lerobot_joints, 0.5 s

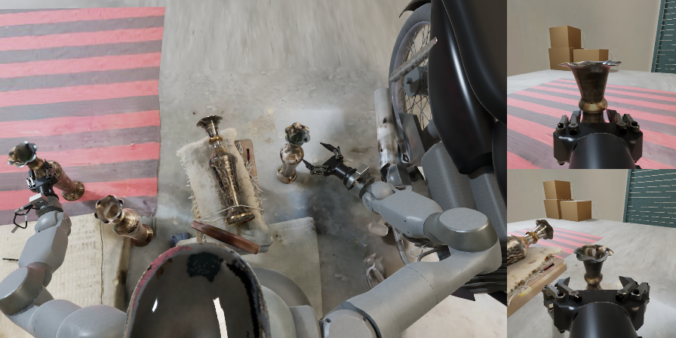R joints -155 -29 72 79 89 33 -17, 592 -286 356, 73 59 -34, 63 -78 0, 96. L joints 33 -38 26 -37 -86 -28 -4, 604 726 277, 86 46 -21, 47 -88 0, 50. Camera 43 -43 1472, 40 -3 -92, -3 -100 1
{"right_j1.pos": -154.6, "right_j2.pos": -29.1, "right_j3.pos": 72.0, "right_j4.pos": 79.3, "right_j5.pos": 88.7, "right_j6.pos": 32.9, "right_j7.pos": -16.7, "right_grip.pos": 99, "left_j1.pos": 33.4, "left_j2.pos": -38.1, "left_j3.pos": 25.9, "left_j4.pos": -37.3, "left_j5.pos": -85.8, "left_j6.pos": -28.4, "left_j7.pos": -3.7, "left_grip.pos": 51}

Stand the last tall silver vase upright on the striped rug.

{"right_j1.pos": -158.6, "right_j2.pos": -38.0, "right_j3.pos": 74.7, "right_j4.pos": 72.2, "right_j5.pos": 93.2, "right_j6.pos": 32.2, "right_j7.pos": -16.0, "right_grip.pos": 100, "left_j1.pos": 35.8, "left_j2.pos": -35.8, "left_j3.pos": 25.9, "left_j4.pos": -42.1, "left_j5.pos": -86.1, "left_j6.pos": -29.7, "left_j7.pos": -6.5, "left_grip.pos": 100}
